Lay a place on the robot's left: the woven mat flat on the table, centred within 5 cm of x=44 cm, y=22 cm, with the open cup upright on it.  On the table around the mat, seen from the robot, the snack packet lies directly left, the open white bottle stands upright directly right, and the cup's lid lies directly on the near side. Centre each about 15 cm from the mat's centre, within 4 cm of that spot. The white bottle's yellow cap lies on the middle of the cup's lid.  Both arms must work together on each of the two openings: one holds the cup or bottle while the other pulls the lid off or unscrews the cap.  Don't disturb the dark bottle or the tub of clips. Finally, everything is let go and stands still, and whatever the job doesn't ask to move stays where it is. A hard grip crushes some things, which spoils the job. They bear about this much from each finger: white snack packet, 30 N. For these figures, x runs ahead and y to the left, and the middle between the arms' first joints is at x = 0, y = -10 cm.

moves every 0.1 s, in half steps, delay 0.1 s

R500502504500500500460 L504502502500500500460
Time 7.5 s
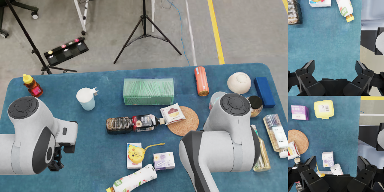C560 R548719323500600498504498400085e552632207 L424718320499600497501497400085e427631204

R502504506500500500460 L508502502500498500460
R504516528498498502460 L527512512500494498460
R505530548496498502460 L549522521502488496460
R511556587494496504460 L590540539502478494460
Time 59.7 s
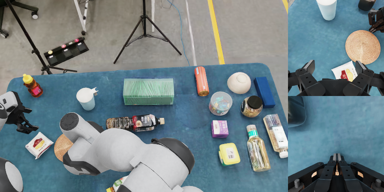C560 R429790351501600507494507400001e502658287 L375753367536591522551500414085e408632270

hold
R502494498
R502490498
R506468498 L500502500
R510444499 L502502502
R518414497 L512506509502498494500
R524392495498496498499 L523512517507494488500
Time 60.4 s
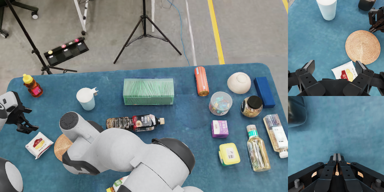C560 R429788351501600507493507400001e503657287 L375753367536591522551500414085e408632270

R547380493498486498499 L548524537515490479500
R565378490496476500499 L569538550524486469500
R595380488496462500540 L586552565528484464500
R621382485494450498540 L592564572530482460500
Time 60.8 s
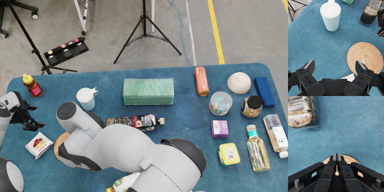C560 R432772353500600506500506400002e509649283 L383753372545583533557503418085e408633272

R637380482494442498540 L592570578531482456500
R643378481494440498540 L587570579533482456500
R638384476494442498538 L579564579531482456500
R630390474494444498525 L575556581531482456500
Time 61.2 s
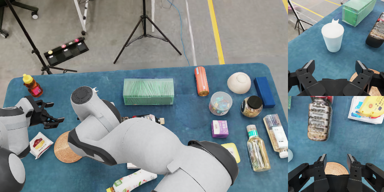C560 R449755355500600502528502404050e522638278 L399761382556565551566503425085e405637278

R600418472496456500512 L558540572526488463500
R576442474498468500500 L540528565522490469500
R546470475500480500500 L517514551515494479500
R528490476500488498500 L502504540511496487500
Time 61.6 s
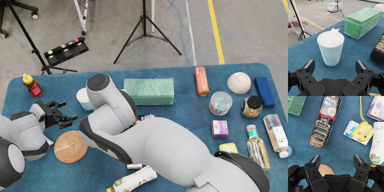C560 R462742355500600500548500412068e531631271 L409768388561550562571500430085e401643285

R517500477500494498500 L494498532509498490500
R515502479 L494496528509498490500
R517500483 L497496524509500490500
R519498487 L499500522506500492500
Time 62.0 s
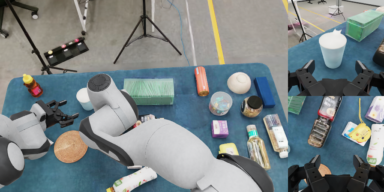C560 R463742354500600499550499414068e532631269 L409768390561548563572500430085e400645287

R517496489 L499504520506500494500
R514492493 L499506516
R510492497 L501506510
R506496500 L502504504
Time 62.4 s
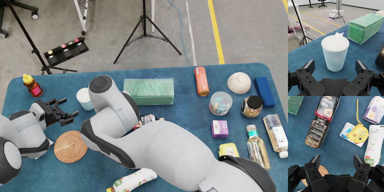C560 R464742352501600499551499414068e533630268 L409768392562544565572500430085e398646287

hold
R498504504 L500496498
R498504506 L500494496
R498504506 L500494496
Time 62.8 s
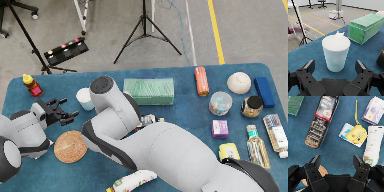C560 R465741351501600500551499414068e533629267 L409769393563544565572500430085e397647288

R498504506 L500494496
R498504504 L500494496
R498504504 L500494496
R498504504 L500494496
R498504504 L500494496
R498504504 L500494496
R498504502 L500494496
